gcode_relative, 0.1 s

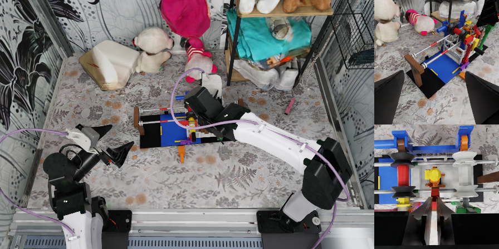R 320 -47 183, 77 7 -64, 8 -100 -1, 7. L 212 222 236, 79 -62 2, -62 -79 -1, 89. Camera -157 -10 963, 49 3 -87, 1 -100 -3

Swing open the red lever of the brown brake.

T1 G91 G1 X2.1 Y0.1 Z-1.4 A0.0 B0.0 C0.0 S6.6
T2 G91 G1 X0.0 Y0.0 Z0.0 A0.0 B0.0 C0.0 S90.2
